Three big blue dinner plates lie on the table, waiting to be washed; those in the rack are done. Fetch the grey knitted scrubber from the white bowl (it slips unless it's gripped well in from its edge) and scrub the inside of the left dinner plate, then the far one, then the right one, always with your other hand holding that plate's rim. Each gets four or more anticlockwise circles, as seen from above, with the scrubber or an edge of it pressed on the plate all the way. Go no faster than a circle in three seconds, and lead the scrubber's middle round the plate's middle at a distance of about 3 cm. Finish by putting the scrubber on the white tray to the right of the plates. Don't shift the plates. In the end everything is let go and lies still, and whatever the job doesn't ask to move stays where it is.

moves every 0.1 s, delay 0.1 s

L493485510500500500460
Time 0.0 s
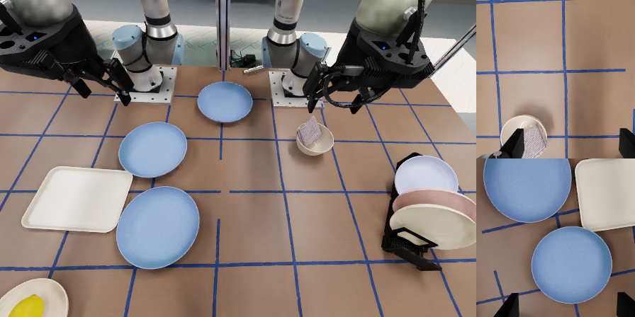C560 R435584333502600501402502519089 L556579328502600496400502498088

L486471520500500500460
L479456529500500500460
L475446535
L473441538500500500460
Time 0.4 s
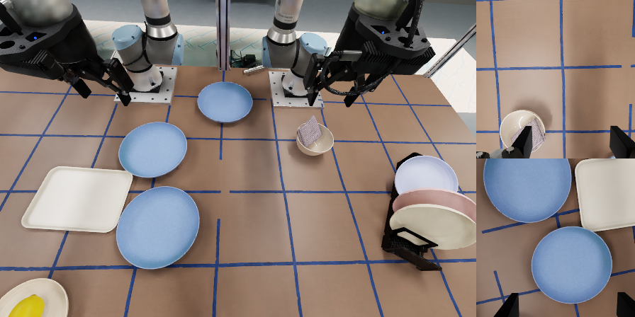C560 R435584333502600501402502519089 L553574331502600496400502498067

L472439540499500500472
L472438541499500500483
L472438542499500500483
L472438542500500500493
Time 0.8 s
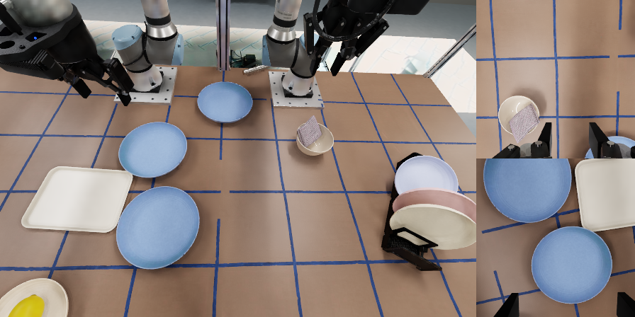C560 R435584333502600501402502519089 L547560340502600496400502498035

L472438542
L472438542
L471438542
L478453532
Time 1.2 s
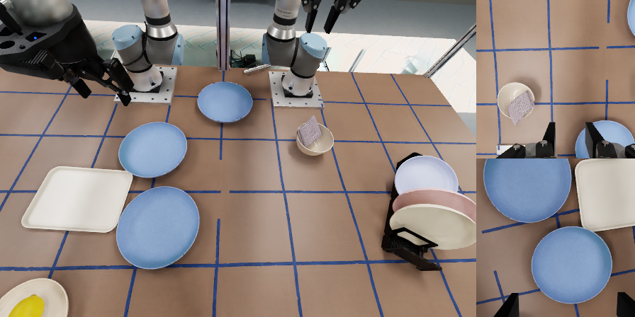C560 R435584333502600501402502519089 L540545350502600496400502498031

L485468522
L492482512
L496491506
L498496502
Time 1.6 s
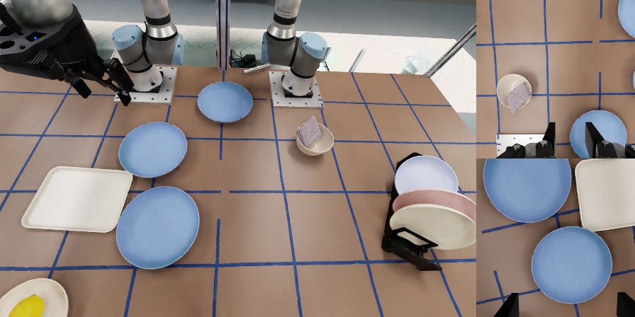C560 R435584333502600501402502519089 L535536357502600496400502498031

hold
L501502498
L502503498
L502503498
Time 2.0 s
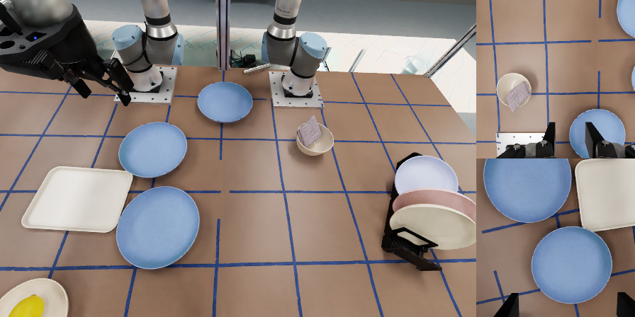C560 R435584333502600501402502519089 L535534357502600496400502498031

L502503498
L502502499
L501501499
hold
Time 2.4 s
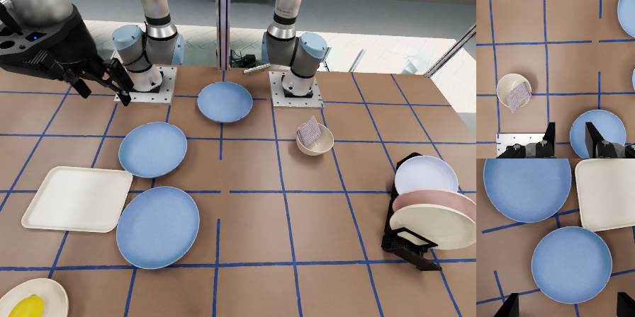C560 R435584333502600501402502519089 L535535357502600496400502498031

hold
R502501498
R508505494498501501500
R519511487497503501500
R532518479494504502500
R548526472492506503500
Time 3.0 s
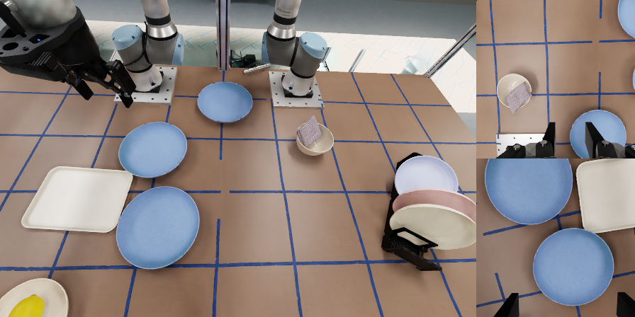C560 R437585331501600500402502520089 L535535357502600496400502498031

R564534467489508503500
R581540465486510502500
R599546467484511500500
R615551472482513498500
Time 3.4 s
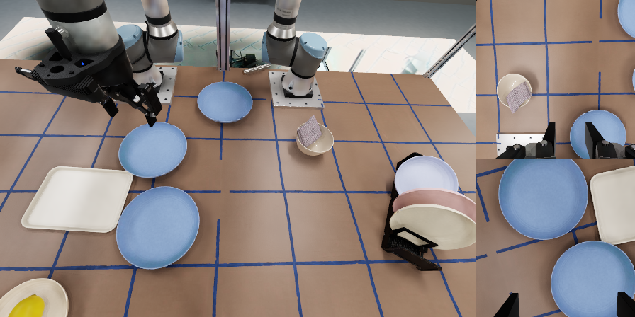C560 R451593324499600491403501526089 L535535357502600496400502498031

R593540481486510497500
R604543489485511495500
R616545499484512492500
R594537503487509493500
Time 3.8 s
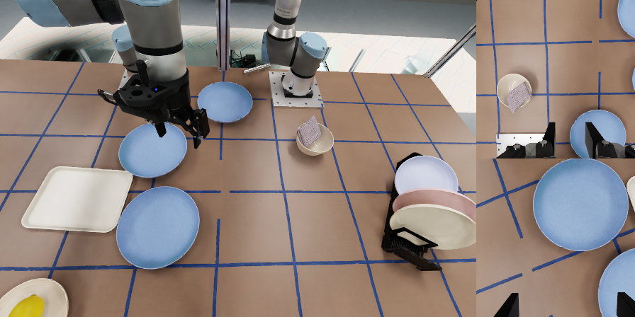C560 R476603318500598478407508535089 L535535357502600496400502498031

R609541513485511490500
R621544526485511487500
R598536524488509489500
R610540537487510485500
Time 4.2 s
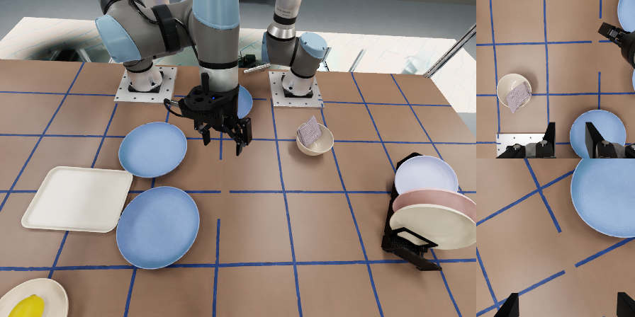C560 R502613321505594466411520541089 L535535357502600496400502498031

R617542552487511481500
R594534545490509484500
R601536560490510481500
R603537573491510478500
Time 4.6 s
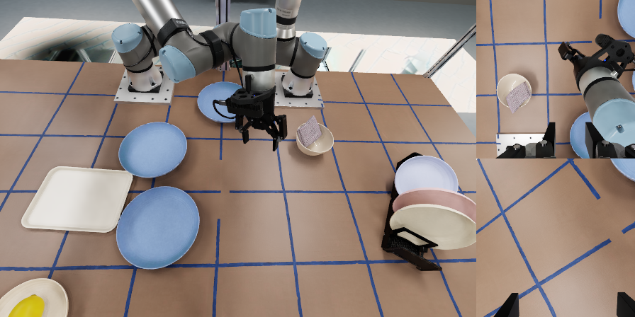C560 R528622331514588455418536546089 L535535357502600496400502498031

R581530561493508482500
R584531574494508479500
R581531583496507477500
R580532594497507475500
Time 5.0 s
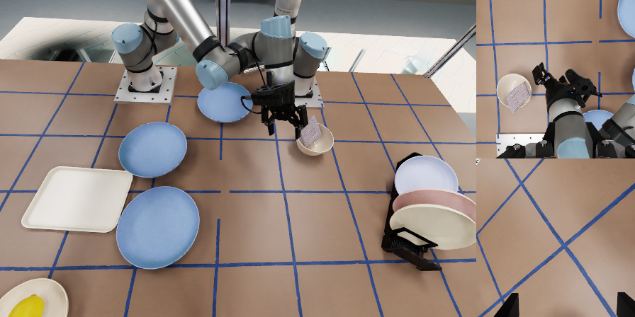C560 R550630347524582449429551548089 L535535357502600496400502498031

R561525576498505480500
R554524578499505480500
R546522575500505482500
R541520572501504482500
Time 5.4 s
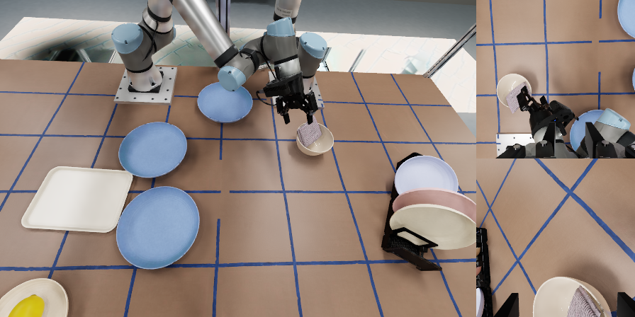C560 R566636366536575445442564550089 L535535357502600496400502498031

R534517565501504484500
R525513550501503488500
R516509533501502492500
R509506520501501496500
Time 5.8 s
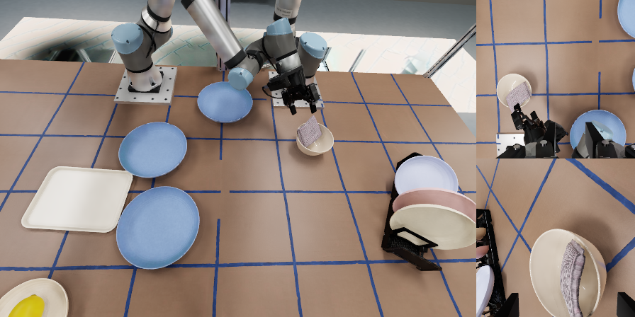C560 R575640382544570445453571553089 L535535357502600496400502498031

R504504510
R502503505
R500502503
R500501502
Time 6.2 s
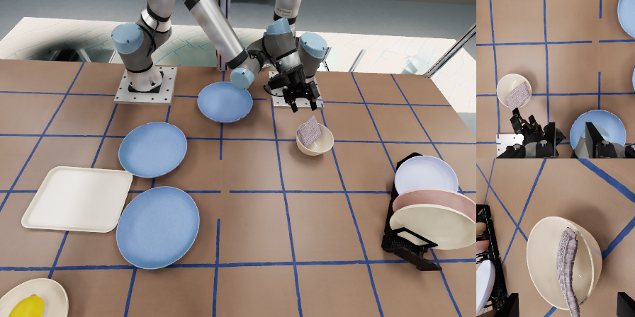C560 R576641385546570445455572553089 L535535357502600496400502498031

hold
hold
hold
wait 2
R502504497500499500460
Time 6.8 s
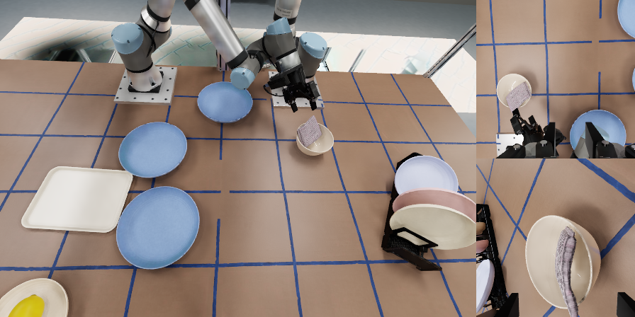C560 R576641386546570445455572554089 L535535357502600496400502498031

R504507495500499500460
R506510493500498500460
R508511491
R508511490500498499460
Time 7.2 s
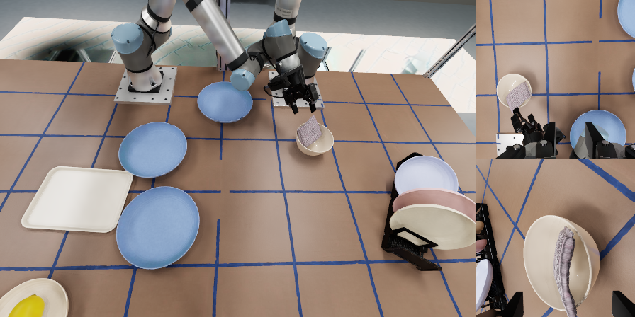C560 R577643385546570445455572553067 L535535357502600496400502498031

R509512490500498499464
R509512489500498499480
R509512489500498499482
R510513488500498500485
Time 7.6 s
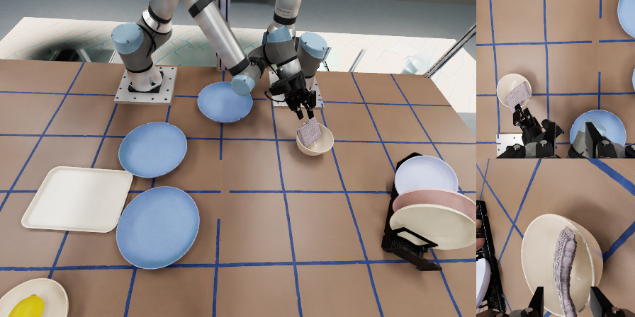C560 R579646383547570446454572553042 L535535357502600496400502498031

R511513487500499500494
R512514486
R512514486
R513514486500500500495
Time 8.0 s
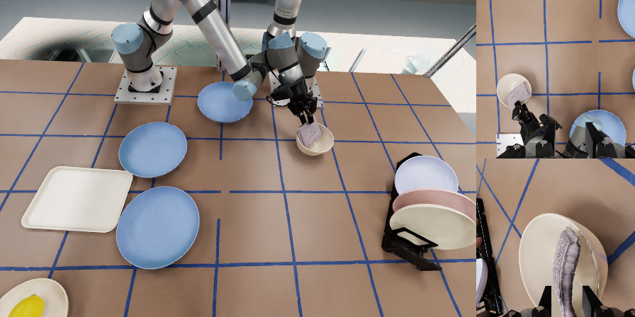C560 R581650380548570447454572552031 L535535357502600496400502498031

R513514485500500500495
R513513485499500499495
R513513485
R513512485500500499493
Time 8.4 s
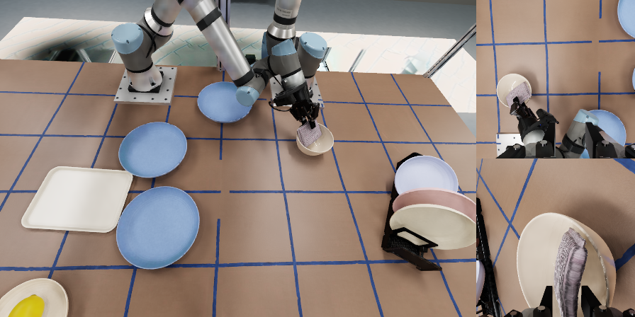C560 R584653377548570446454572552028 L535535357502600496400502498031

R513512485
R511510487
R509509489
R507506492
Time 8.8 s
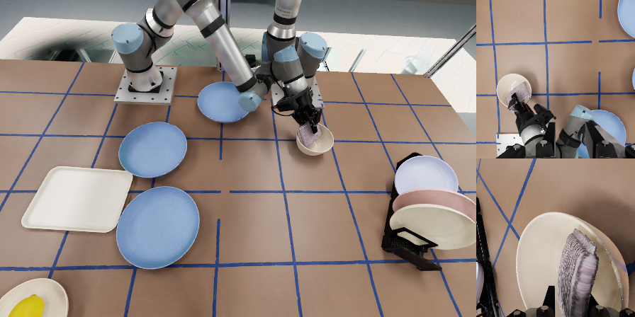C560 R587656374548570446454572552023 L535535357502600496400502498031

R504504494
R503503496500499500478
R502501498500499500478
R501501498500499500478
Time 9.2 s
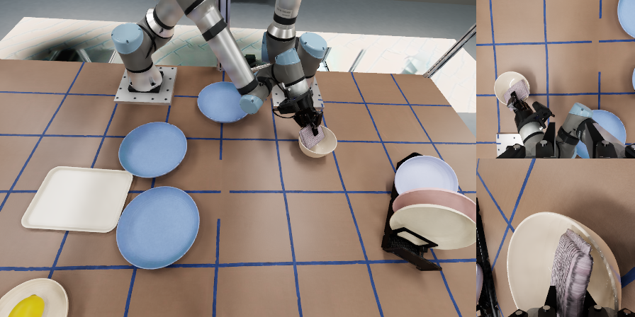C560 R588657373548570447454572552022 L535535357502600496400502498031

hold
R500500499500500500484
R500500499500500500488
R500500500500500500489
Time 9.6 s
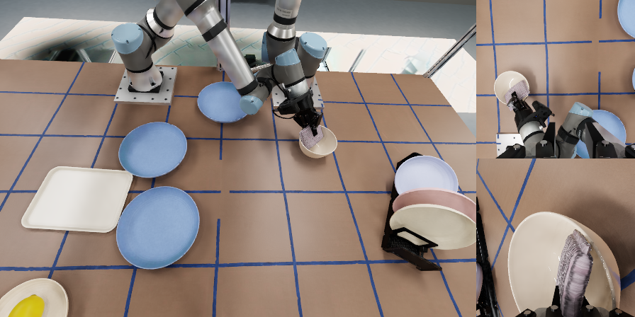C560 R588657372548570447454572552011 L535535357502600496400502498031

R500500500500500500489
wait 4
R497488503
R495476505
R490460509
R487446512
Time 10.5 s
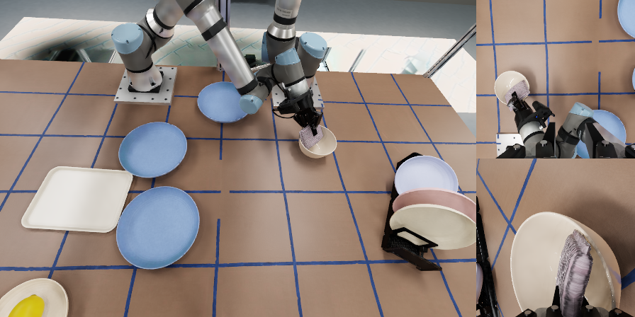C560 R588656373548570447453572552010 L535535357502600496400502498031

R483439514
R481435515
R478434516
R476434517
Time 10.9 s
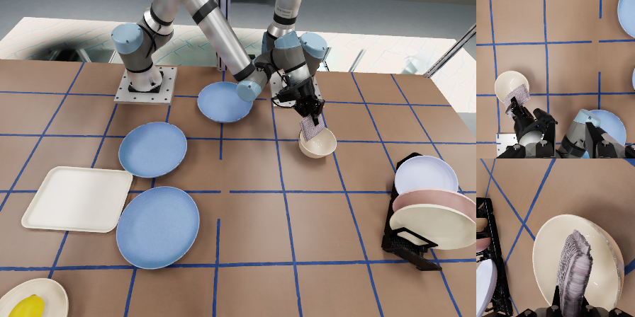C560 R584643375548570447453572552010 L535535357502600496400502498031

R481450513
R486465510499500500488
R492479506499500500487
R496488503499500500487
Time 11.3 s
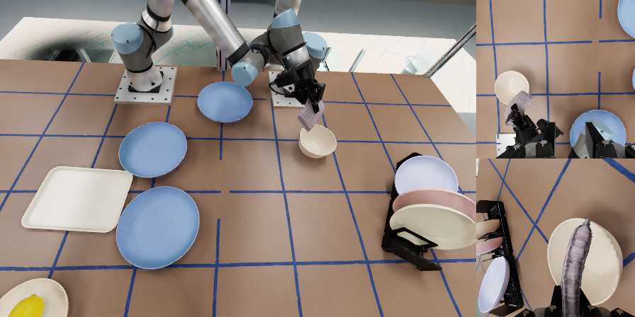C560 R580630378548570447453572552013 L535535357502600496400502498031

R498493502500500500487
R499496501
R499497501500500500490
R500498501500500500493
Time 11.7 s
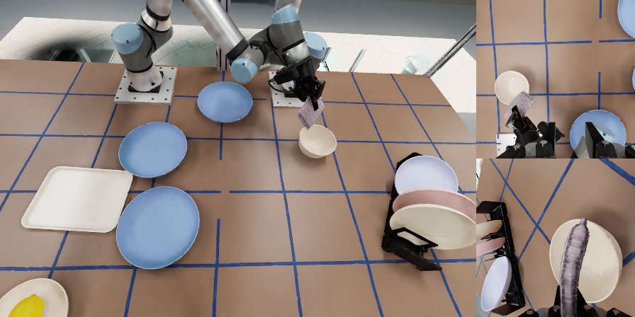C560 R579628379548570447453572552007 L535535357502600496400502498031

R500500501500500500493
R500500500500500500493
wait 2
R495503502500499502493
R478508511499496508493
R454516524498491517493
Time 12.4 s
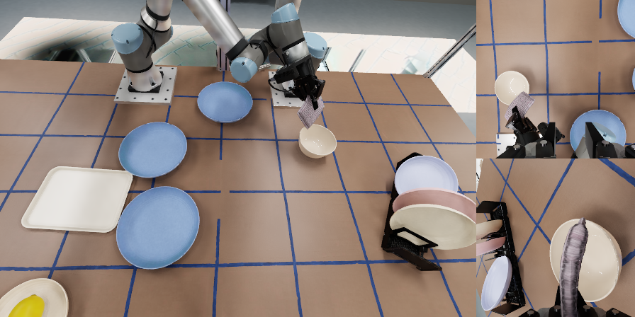C560 R578628380548570447453572552007 L535535357502600496400502498031

R423525540496485527493
R393535556496478536493
R409529548497481530494
R389536557497477535494
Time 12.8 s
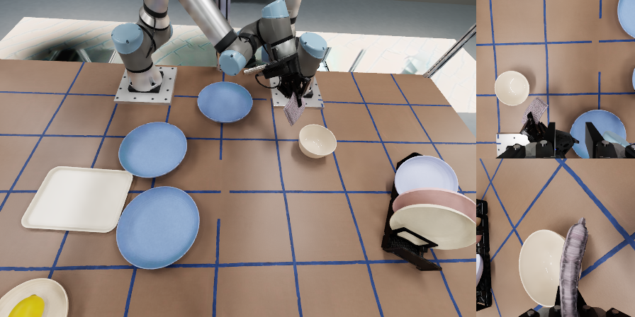C560 R563633387539577449435562544006 L535535357502600496400502498031

R372541564498473539494
R394534552499478532494
R378539558500475535494
R410529542501481525494
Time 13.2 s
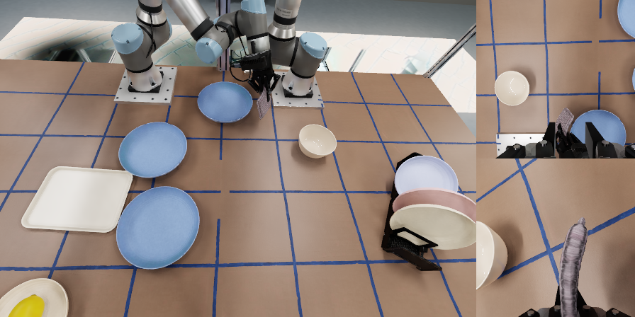C560 R535642401525585454413540527006 L535535357502600496400502498031

R396534548502478528494
R390536550503477529494
R411529540502482523494
R415528538502482522493
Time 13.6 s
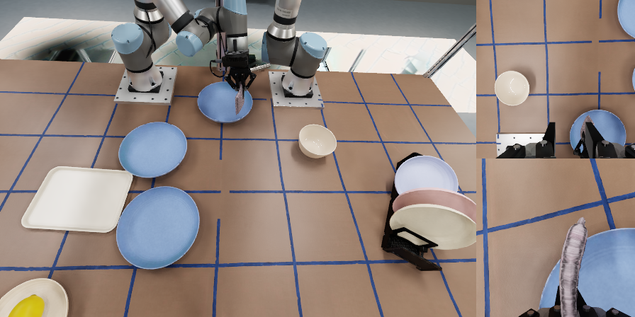C560 R510650412512590458402518511006 L535535357502600496400502498031

R434521530502486517494
R454515521502490512494
R471509513501494508493
R484505507501497504494
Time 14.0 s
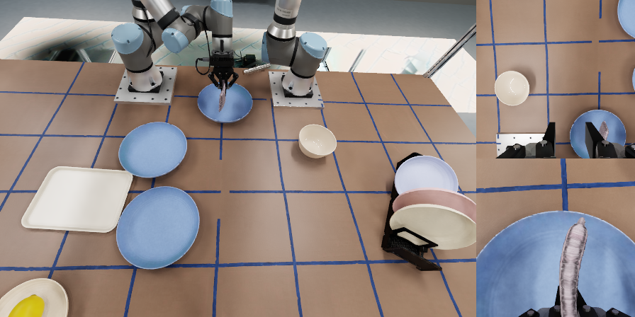C560 R493655420503592460400503499006 L535535357502600496400502498031

R492503503
R496502502
R498501501
hold
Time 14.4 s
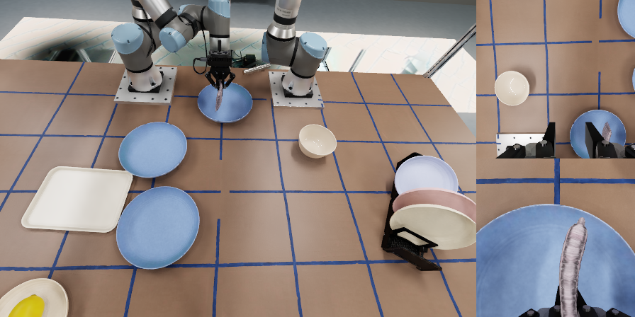C560 R490656421501592461400500497006 L535535357502600496400502498031

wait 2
L499503500
L497511497500502501500
L495524494501504501500
L491541491503508502500
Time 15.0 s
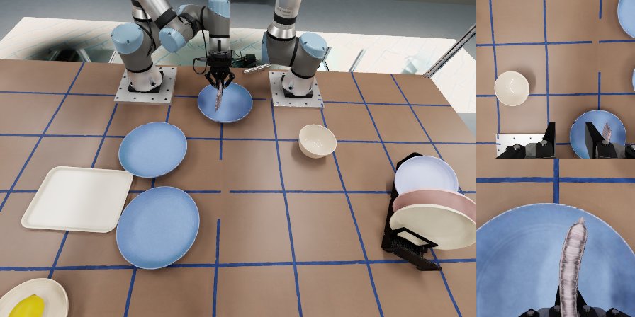C560 R490656421501592461400500497006 L535536357502600496400502499031

L488559489504511504500
L485577489505514505500
L483595491506516506500
L482610496507518507500
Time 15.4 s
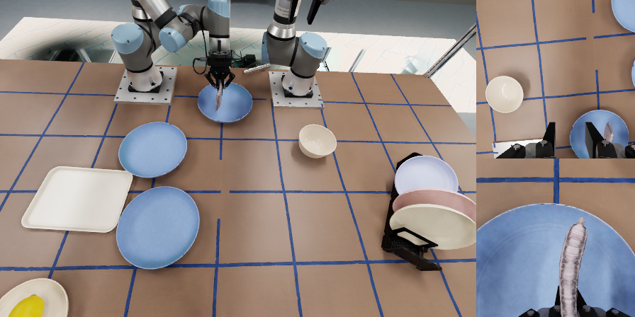C560 R490656421501592461400500497006 L532548354499600499400499507031

L482624504507519508500
L482634514507521509500
L487605515505516508500
L488610524505517508500
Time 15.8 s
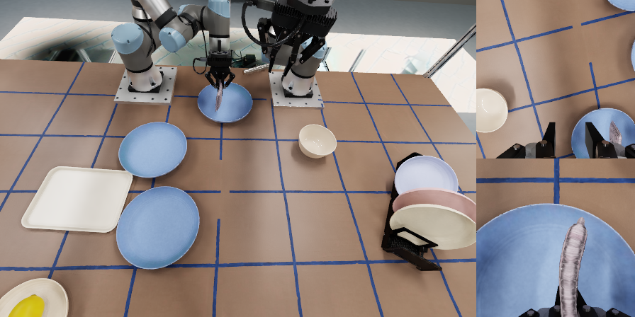C560 R490656421501592461400500497006 L528576354493600505403492522031

L488615534505517509500
L489626546506519510500
L491601540505515508500
L492603550504516509500
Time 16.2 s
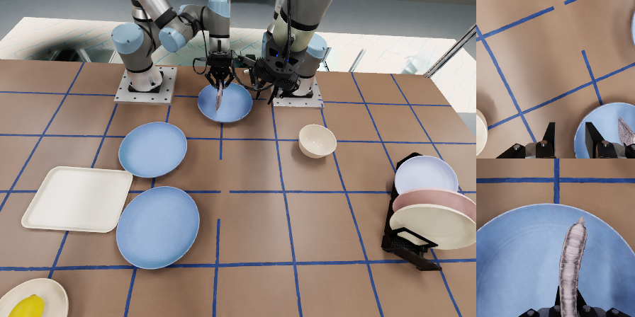C560 R490656421501592461400500497006 L525604361487599511408484535031

L493603559504516509500
L494607570504517510500
L496583558503513508500
L496580563503513509500
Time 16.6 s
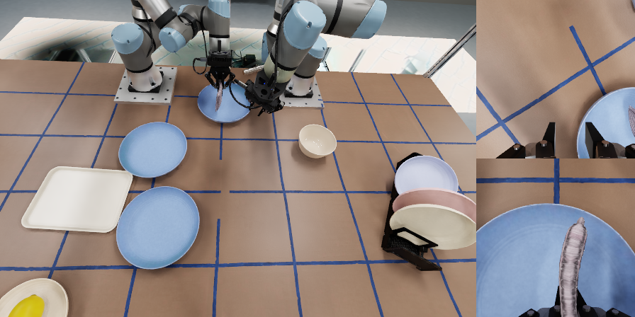C560 R490656421501592461400500497006 L523629373481597516415476547031

L497574565502512509500
L497571568502512509500
L498565567502511508500
L498553559501510507500
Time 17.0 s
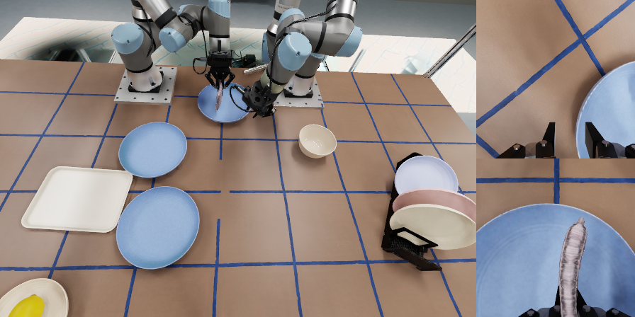C560 R490656421501592461400500497006 L522647389476595520422469555031

L499539545501507505500
L499525530501505503500
L500514518501503502500
L500507510
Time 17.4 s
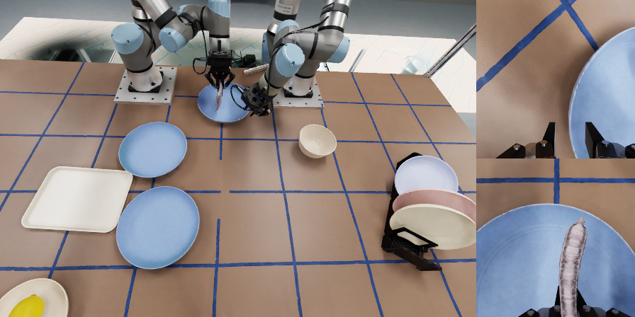C560 R490656421501592461400500497006 L522657400473594523428465559031

L500504505
L500502503
hold
hold
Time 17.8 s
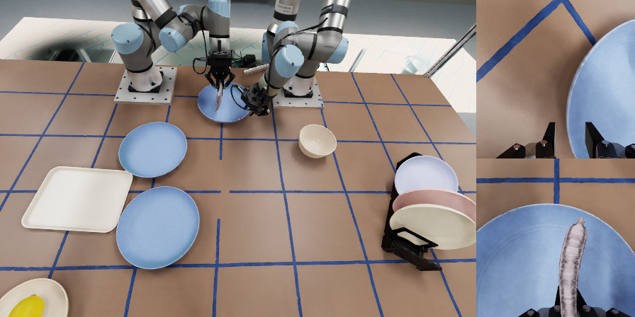C560 R490656421501592461400500497006 L522659402473593523429464560031

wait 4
R500503500 L499504500
R500506500 L498508501
R500508501 L497511502
R500509501 L497512503
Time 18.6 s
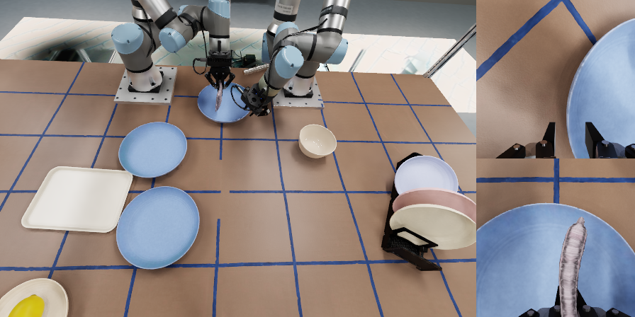C560 R490657421501592461400500497006 L521660402473593524429464560031

R500509501 L497512504
R500509501 L497511504
R500509501 L497511504
R500509501 L497510503
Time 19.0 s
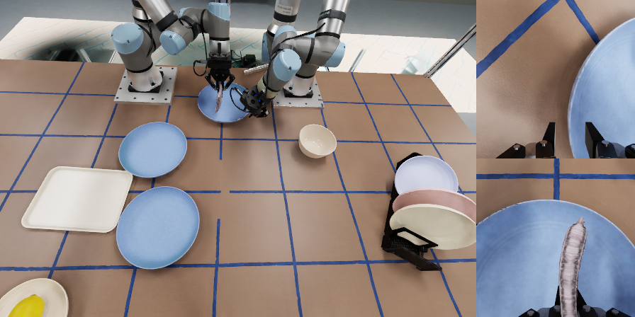C560 R490659421501592461400500497006 L521663403473593524429464560031

R500508501 L497509503
R501507501 L497508503
R501506501 L497507502
R500505501 L497506502
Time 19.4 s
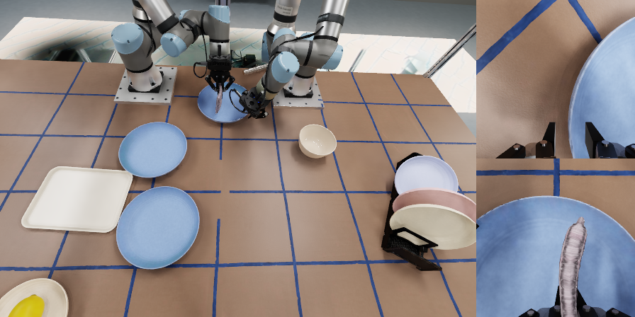C560 R490661421501592461400500497006 L520665403473593524429464560031

R500505501 L498506502
R500504501 L498505502
R500504501 L498505502
R500503500 L498504502
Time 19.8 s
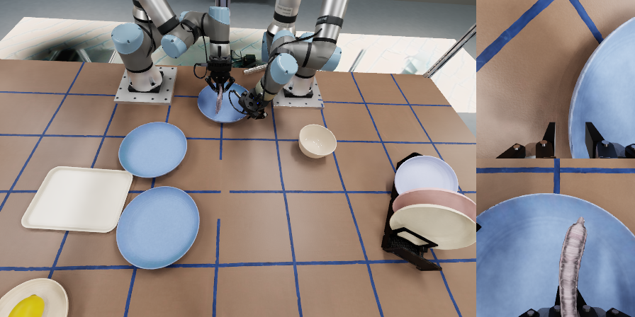C560 R490662422501592461400500497006 L520666404473593524429464560031

R500503500 L498504502
R500503500 L498504501500500500492
R500503500 L499504501500500500492
R500504500 L499504501500500500492
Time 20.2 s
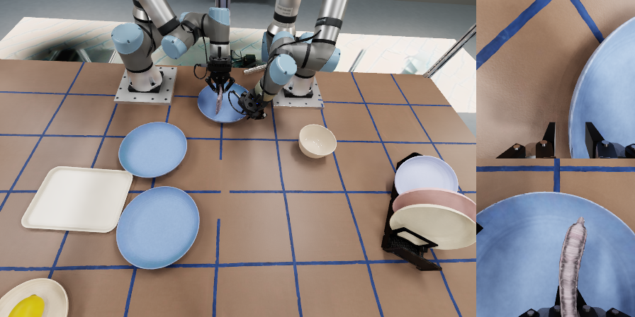C560 R490663422501592461400500497006 L519667404473593523429464560031

R500504500 L499504501
R500504501 L499503501500500500475
R500504501 L499502501500500500477
R500503501 L499501501500500500477
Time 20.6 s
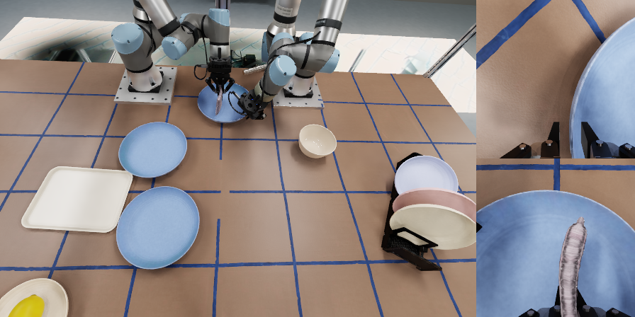C560 R490664422501592461400500497006 L519668404473593523429464560023

R500503501 L499500501500500500477
R500502500 L499500501500500500490
L500500501500500499495
hold
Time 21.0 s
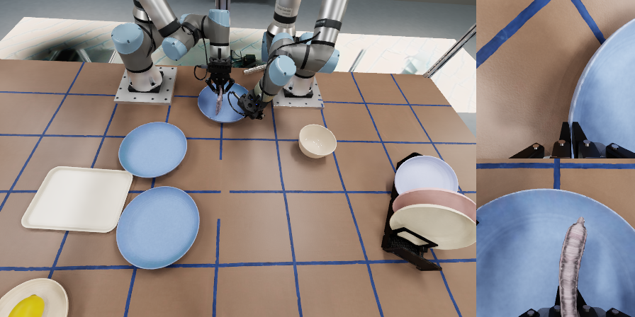C560 R490664422501592461400500497006 L519668404472593523429464560004

hold
hold
hold
hold
